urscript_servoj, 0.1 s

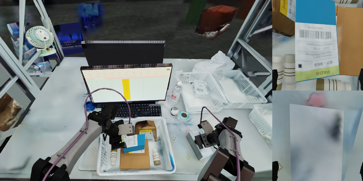R joints -40 90 60 -47 -15 -53, 271 -396 108, 34 6 -94, 26 -97 3, 89. L joints -21 85 69 -61 25 60, 254 56 175, 4 -46 -89, -99 -11 1, 90. Camera -55 -6 880, 68 0 -73, -1 -100 0
servoj([-0.6901, 1.5664, 1.0433, -0.8145, -0.2678, -0.9279]) # right
rq_move(1) # right
servoj([-0.3722, 1.4885, 1.2045, -1.0654, 0.4293, 1.0391]) # left
rq_move(0) # left

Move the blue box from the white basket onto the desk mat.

servoj([-0.6332, 1.4547, 1.0931, -0.9979, -0.2629, -0.8607]) # right
rq_move(0) # right
